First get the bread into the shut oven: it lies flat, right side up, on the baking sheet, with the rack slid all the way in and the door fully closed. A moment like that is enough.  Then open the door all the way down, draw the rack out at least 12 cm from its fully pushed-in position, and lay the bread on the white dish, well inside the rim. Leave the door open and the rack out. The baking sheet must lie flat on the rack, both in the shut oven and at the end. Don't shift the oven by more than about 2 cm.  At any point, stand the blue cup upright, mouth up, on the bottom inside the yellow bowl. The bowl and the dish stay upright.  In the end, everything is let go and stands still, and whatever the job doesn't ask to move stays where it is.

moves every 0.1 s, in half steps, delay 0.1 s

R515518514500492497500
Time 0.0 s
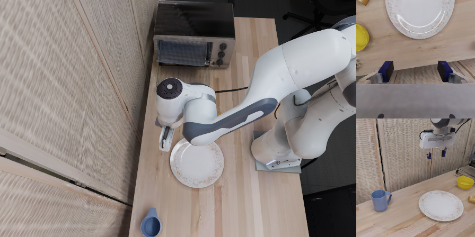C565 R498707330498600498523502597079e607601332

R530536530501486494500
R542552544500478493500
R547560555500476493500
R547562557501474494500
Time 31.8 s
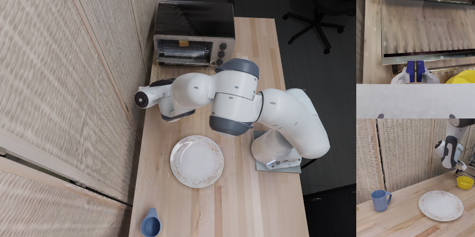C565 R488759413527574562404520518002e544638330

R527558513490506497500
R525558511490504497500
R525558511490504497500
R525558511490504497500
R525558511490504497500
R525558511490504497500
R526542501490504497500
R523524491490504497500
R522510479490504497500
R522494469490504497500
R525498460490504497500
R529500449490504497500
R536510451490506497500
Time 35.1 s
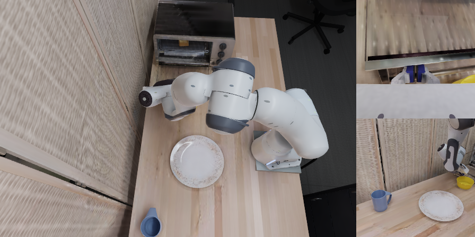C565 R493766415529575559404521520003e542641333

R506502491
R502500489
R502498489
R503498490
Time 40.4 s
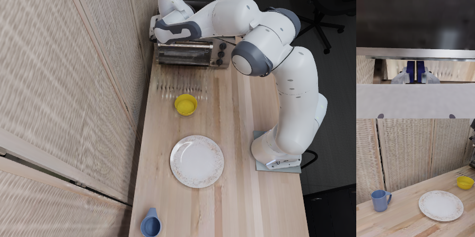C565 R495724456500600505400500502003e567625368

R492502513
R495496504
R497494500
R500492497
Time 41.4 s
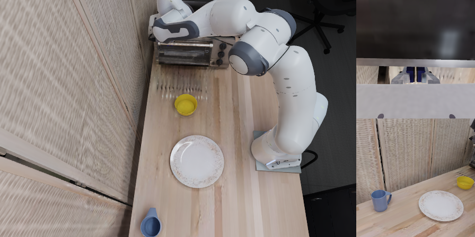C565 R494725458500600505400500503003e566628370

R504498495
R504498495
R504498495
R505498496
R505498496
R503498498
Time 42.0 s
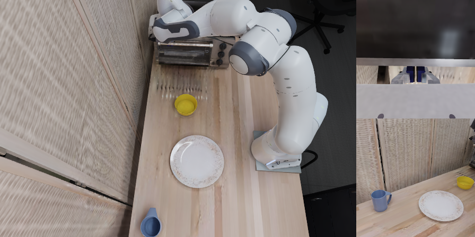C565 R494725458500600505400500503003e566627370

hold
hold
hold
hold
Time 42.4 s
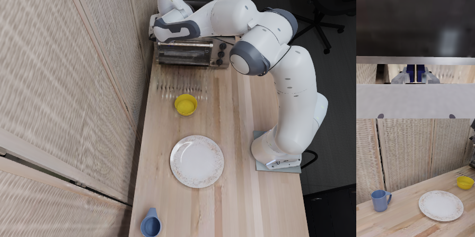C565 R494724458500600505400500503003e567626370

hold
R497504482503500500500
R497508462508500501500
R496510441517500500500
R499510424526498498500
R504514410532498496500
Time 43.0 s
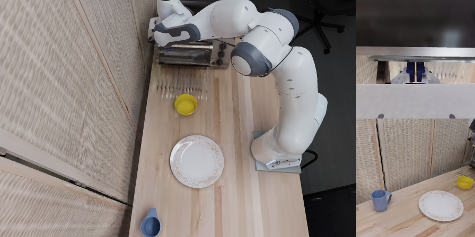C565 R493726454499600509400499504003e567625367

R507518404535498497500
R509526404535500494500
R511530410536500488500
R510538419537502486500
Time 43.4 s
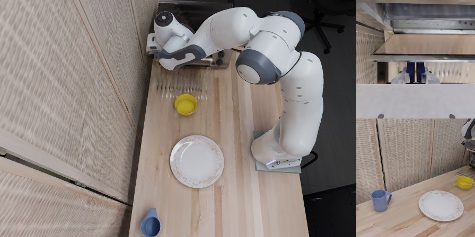C565 R493731438503596527400502505003e567619356

R506542426535502484500
R502550439535502484500
R498558447535504484500
R495568462538504485500
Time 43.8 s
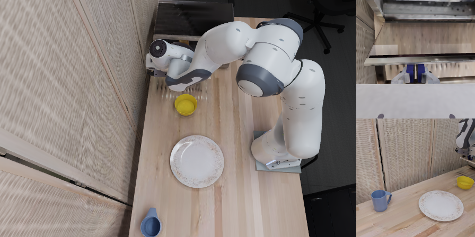C565 R494738424513590541401509509003e563619347

R493576473540504483500
R490584483541504482500
R489586491541504482500
R488560507534502485500
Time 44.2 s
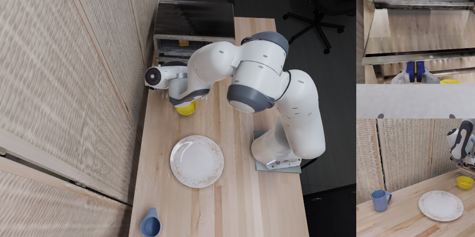C565 R496750415521582553402514516003e555625339

R484552519529502486500
R480542527525502487500
R481532531522502489500
R481530531516500491500
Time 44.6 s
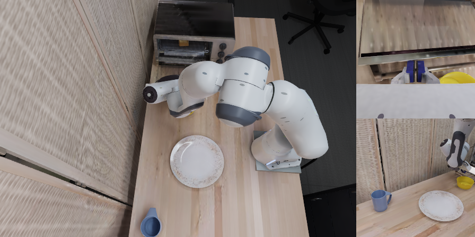C565 R496759412527577559404518520003e548632334

R480528530508500494500
R480526530504500495500
R481520529
R482522526500500497500
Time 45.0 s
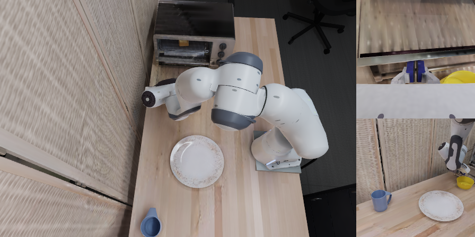C565 R496762413528575560404520520003e545635333

R483524520
R485526516498500497500
R482530513
R483530510
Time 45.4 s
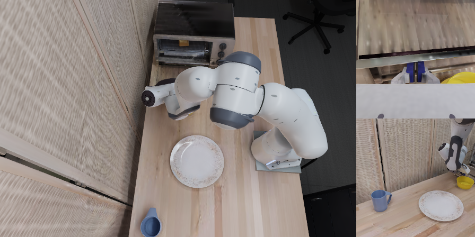C565 R496764413529576559404520521003e545636335

R483526510
R483522510
R483520510
R483518510
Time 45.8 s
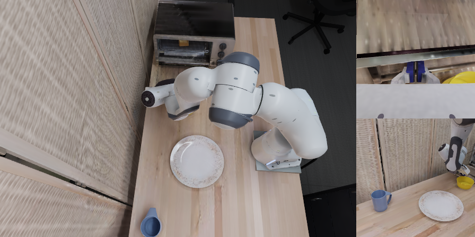C565 R495765413529576559404520521003e544638335

R485516511
R491512509
R496506505
hold
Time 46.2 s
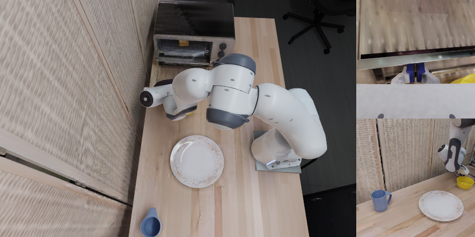C565 R493767415529576559404521520003e542640336

R500496497
R502494496
R502494496
R502494496
R502494496
R502494496
R502494496
R502494496
R502496496
R503496498
R503496498
R506498498
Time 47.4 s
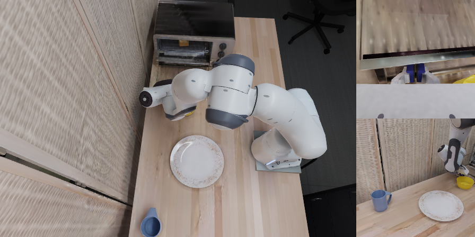C565 R493767415529575559404521520003e542641336

R506498498
R506500498
R504500499
hold
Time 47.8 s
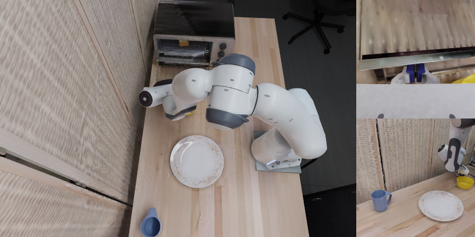C565 R493767415530576559405521521003e543640336

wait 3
R499482486
R499464471
R499448458
R499436451
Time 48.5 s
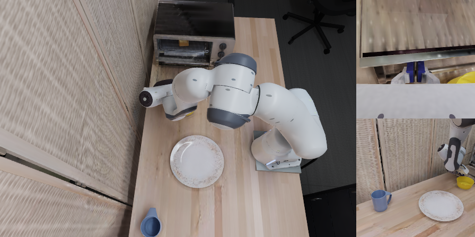C565 R493764412529576558404521520003e544637335

R501430454
R505426462
R507422492
R508418521
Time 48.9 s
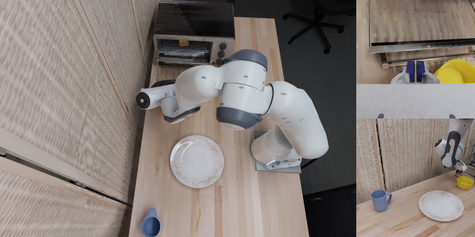C565 R492754405529576557404521520003e549630333

R514424554503496500508
R519432573505494504508
R527448584506492508516
R532460591508488511513
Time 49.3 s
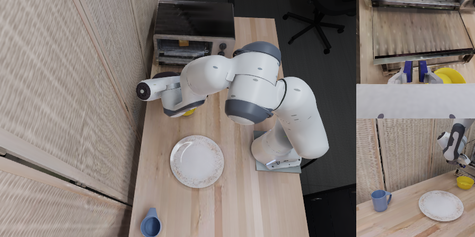C565 R495744412529577558404521520016e555624334

R533470592508486514519
R534474591508484514513
R533474590508484514518
R530472589507484517513
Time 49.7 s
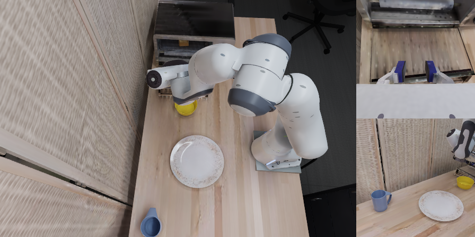C565 R501740425521577561402515515041e558622338

R529470588507486517518
R529470588507486517513
R529470588509486516519
R528472589509486516513
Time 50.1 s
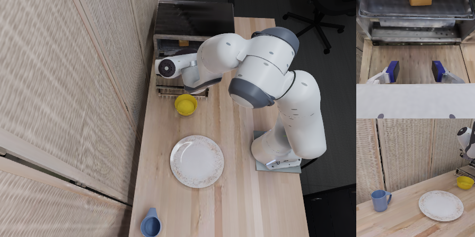C565 R506737438511576563401508508065e560620343

R523478590509488516513
R520482592509490513508
R513492597509494509500
R503502599511496505500
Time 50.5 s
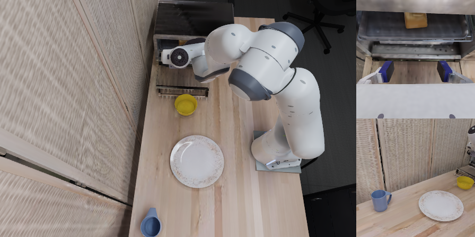C565 R511733449504576565400501505078e562620347

R491506583511494502500
R482514577512494499500
R479518570510492497500
R478520568509492496500
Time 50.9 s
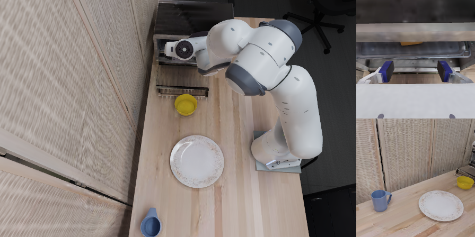C565 R513732457503575566400499506078e561622351

R479518563508492497500
R481518556508494497500
R481520549506494498500
R480520544506494498500
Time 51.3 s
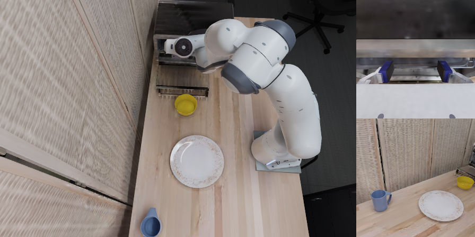C565 R513733463504573568400499506078e559625354

R481522541504494499500
R482526536504494499500
R484530532504494499500
R483528527504494499500
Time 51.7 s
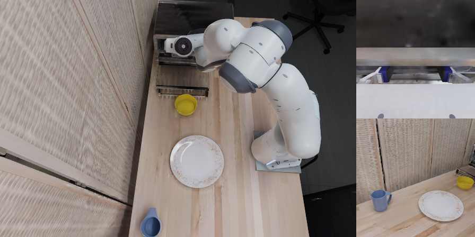C565 R513735466503573568400499505078e558627356

R483524525504494499500
R482518523504496499500
R484514522
R484512522
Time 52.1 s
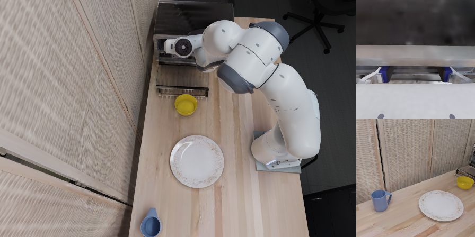C565 R512736466503573568400500505078e557628356

R485512523
R487514519
R491512514
R493510508
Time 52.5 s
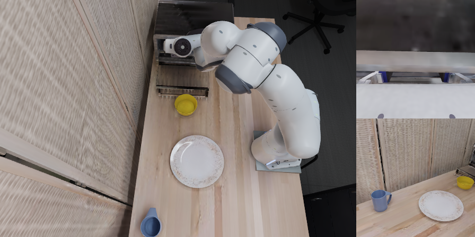C565 R511737468503572569400500504078e555630357

R497502502
hold
R500494497
R502494496
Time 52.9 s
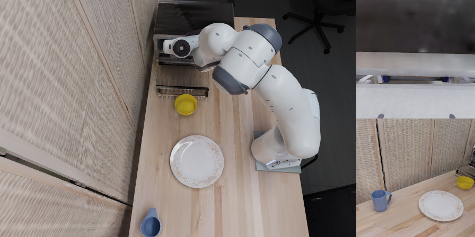C565 R510739469502572570400500503078e554632358

R505494496
R505494496
R505494496
R504494495
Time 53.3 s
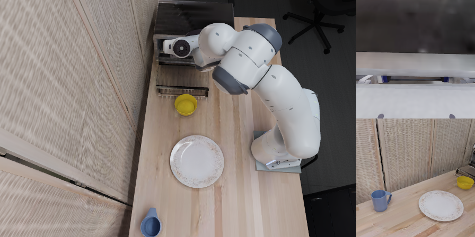C565 R510739469502572570400500503078e554632358

R502494496
R502494496
R504496495
R504498495
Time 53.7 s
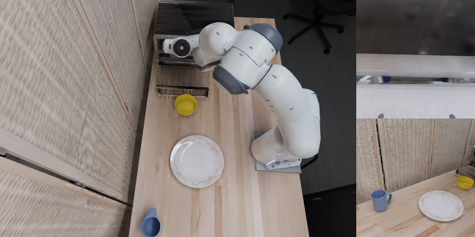C565 R510738469502572570400500503078e554631358

R505500494
R505502494
R504502495
hold
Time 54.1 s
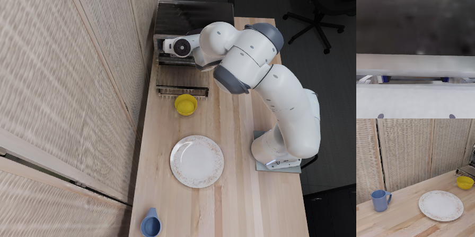C565 R511738469502572569400500503078e555631358

hold
R499500488
R498500477
R499500461497500500500
R497500448493500500500
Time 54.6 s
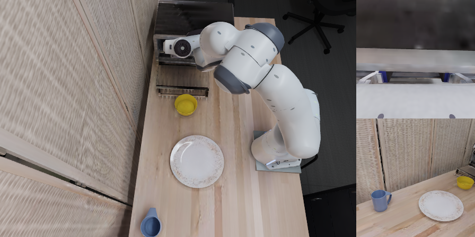C565 R510738467502573569400500503078e555630357

R500498438486500501500
R501498430480500500500
R503500426473500497500
R503500426469502498500
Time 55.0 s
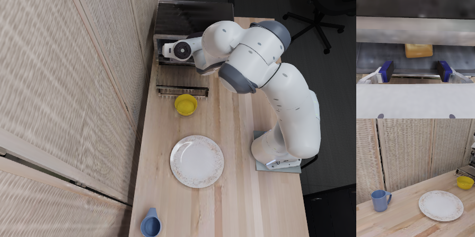C565 R509738458501577564400499502078e560625356

R506500426466502500500
R507502428466502500500
R510504429466502500500
R510506429467504499500
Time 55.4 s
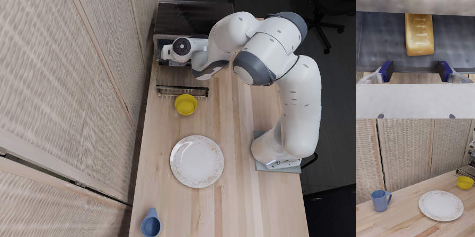C565 R509738447500586551400499501078e568619358

R510508429467504499500
R509510427467504499500
R510510449474504499500
R510510453476504498500
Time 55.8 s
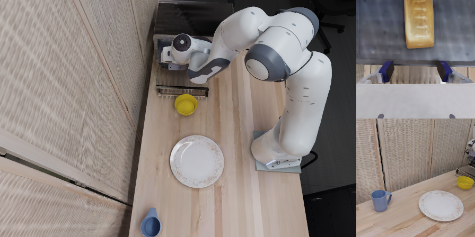C565 R508738437500592539400499501078e574615358

R511510460479504498500
R509510461477504499500
R507510472483504500500
R508508477484504499500
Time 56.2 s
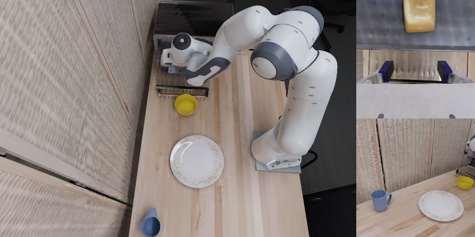C565 R508738431500595531400499501078e576614357

R509508479484504499500
R509508479484504499500
R506508478484504499500
R506508478486504501500
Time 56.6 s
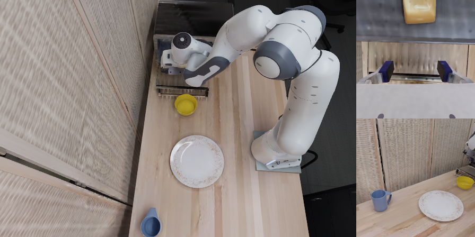C565 R509738428500596527400500501078e577613357

R506508478486504501500
R507506482486504501500
R507506490487506499500
R506506495490506500500
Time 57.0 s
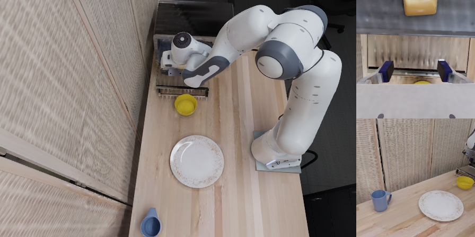C565 R509738426500597524400500501078e578613357

R506506498493506500500
R506508498493504500500
R506508498493504500500
R504508499493504500500
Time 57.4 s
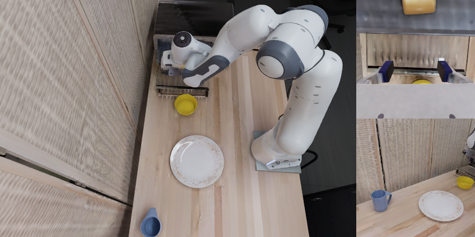C565 R509738426500597523400500501078e578612357

R502506499
R500504500
R498504501
R497502502
